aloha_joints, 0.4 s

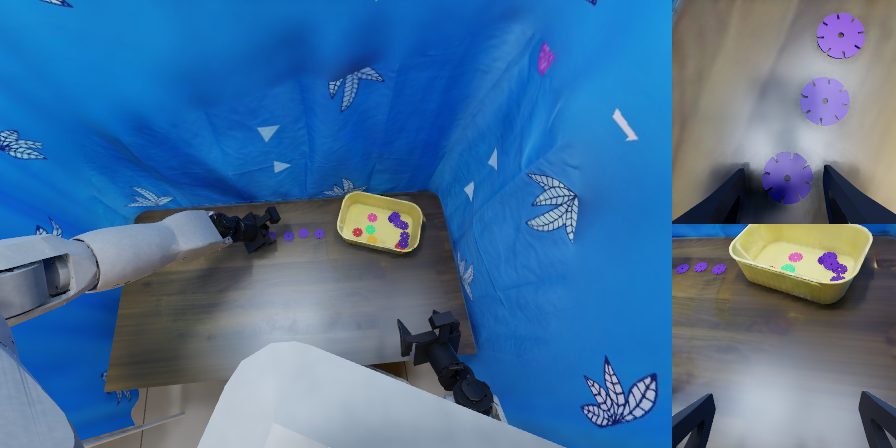R joints 37 -15 15 108 1 -14 16, 297 -71 162, 64 51 -57, 56 -82 -11, 88. L joints 9 55 -58 -71 36 7 14, 411 395 18, 40 -31 -86, -67 -74 -4, 48. Torso joints -47. Base. Head 20 66. Camera 137 78 968, 37 13 -92, 35 -94 0
[0.150, 0.961, -1.015, -1.231, 0.633, 0.114, 0.248, 0.54, 0.645, -0.261, 0.259, 1.879, 0.018, -0.241, 0.287, 0.98, -0.047, 0.000, 0.000, 0.000, 0.353, 1.159]

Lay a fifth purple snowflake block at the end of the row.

[0.150, 0.969, -1.016, -1.254, 0.632, 0.131, 0.249, 0.59, 0.645, -0.261, 0.259, 1.879, 0.018, -0.241, 0.287, 1.00, -0.047, 0.000, 0.000, 0.000, 0.353, 1.160]
